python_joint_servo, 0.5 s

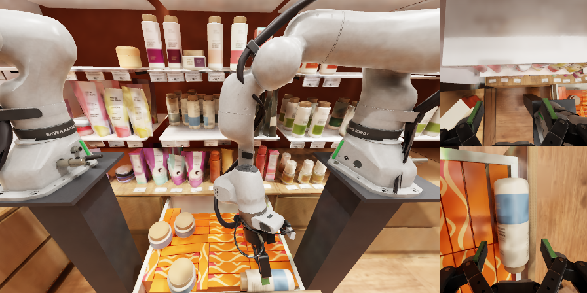R joints 79 85 11 -93 -145 198 -43, -171 -151 263, -40 -16 -90, -92 1 40, 86. L joints 27 -86 32 -157 15 97 39, 137 683 956, 49 -1 -87, 1 -100 2, 91. Camera -427 -3 851, 89 -3 -46, -2 -100 1
right.servo_j([1.379, 1.484, 0.197, -1.623, -2.531, 3.463, -0.751])
right.gripper.move(0.086)
left.servo_j([0.466, -1.506, 0.564, -2.740, 0.265, 1.693, 0.673])
left.gripper.move(0.091)

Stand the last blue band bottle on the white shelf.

right.servo_j([1.430, 1.588, 0.181, -1.488, -2.509, 3.495, -0.746])
right.gripper.move(0.085)
